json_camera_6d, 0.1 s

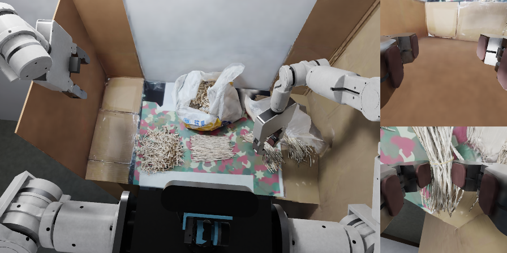R 317 89 1248, 9 52 85, 85 -48 21, 29. L -355 -161 988, -1 7 100, -9 99 -7, 102. Camera 1266, 2 -38 -93
{"right": {"position": [0.317, 0.089, 1.248], "rotation": [-0.514, -0.704, 0.489, 0.853, -0.478, 0.209], "gripper": 0.029}, "left": {"position": [-0.355, -0.161, 0.988], "rotation": [0.996, 0.088, 0.007, -0.087, 0.994, -0.072], "gripper": 0.102}}

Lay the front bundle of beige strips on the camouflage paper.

{"right": {"position": [0.289, 0.106, 1.240], "rotation": [-0.295, -0.794, 0.531, 0.954, -0.270, 0.127], "gripper": 0.028}, "left": {"position": [-0.353, -0.161, 0.987], "rotation": [0.996, 0.088, 0.007, -0.087, 0.994, -0.071], "gripper": 0.102}}
